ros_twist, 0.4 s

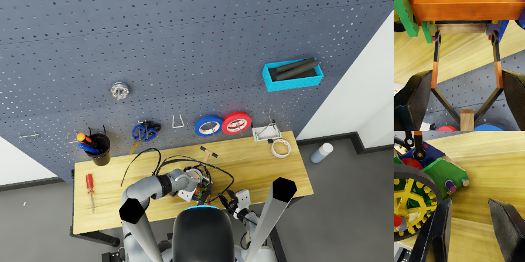R 251 -109 49, 78 52 -35, 42 -85 -32, 35. L 317 -15 109, 42 -25 -87, 55 84 2, 64. Camera 6 17 1128, 43 -3 -90, -4 -100 1

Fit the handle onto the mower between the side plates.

right_twist: {linear: {x: 0.000, y: 0.000, z: 0.000}, angular: {x: 0.00, y: 0.00, z: 0.00}}
right_gripper: {position: 0.035}
left_twist: {linear: {x: -0.001, y: 0.001, z: -0.004}, angular: {x: 0.00, y: 0.00, z: 0.00}}
left_gripper: {position: 0.050}
